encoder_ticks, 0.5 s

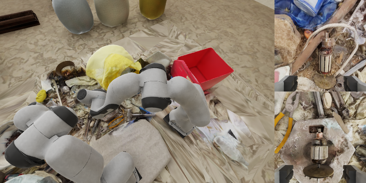R joints 52 41 -7 -99 -4 136 -18, 464 174 178, 5 -12 -99, 92 39 0, 72. L joints 8 41 13 -108 -4 139 20, 549 511 126, -19 5 -98, 71 -69 -17, 63. Camera 35 117 1051, 35 -27 -90, -61 -79 0
2645,2510,1973,922,2007,3597,1838,72,2139,2518,2194,822,2008,3625,2275,63

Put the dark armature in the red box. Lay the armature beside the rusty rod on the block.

2645,2510,1973,922,2007,3597,1838,73,2108,2550,2206,828,2029,3657,2243,65
